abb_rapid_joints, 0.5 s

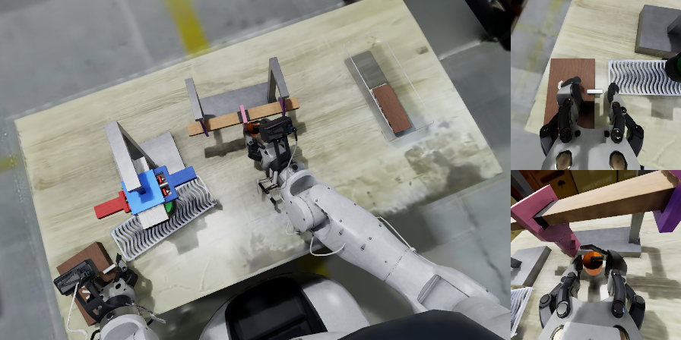R joints 101 72 -119 -83 -53 16 -5, 531 -148 52, 96 15 -22, 9 -96 -26, 41. L joints -75 55 115 -120 62 46 -26, 360 271 56, 78 16 -61, 20 -98 0, 47. Camera 219 -15 908, 24 -11 -96, -40 -91 0
T_ROB_R: MoveAbsJ [100.8,71.5,-119.4,-83.3,-53.1,16.1,-5.3], vmax, fine, tool0;
T_ROB_R: g_MoveTo 41.2;
T_ROB_L: MoveAbsJ [-75.2,55.2,114.8,-120.2,61.9,46.0,-25.9], vmax, fine, tool0;
T_ROB_L: g_MoveTo 46.8;

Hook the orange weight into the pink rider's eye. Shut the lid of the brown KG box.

T_ROB_R: MoveAbsJ [101.7,72.4,-120.0,-83.1,-53.4,16.2,-5.1], vmax, fine, tool0;
T_ROB_R: g_MoveTo 0.0;
T_ROB_L: MoveAbsJ [-67.2,56.8,111.2,-128.0,68.2,45.6,-29.1], vmax, fine, tool0;
T_ROB_L: g_MoveTo 50.2;
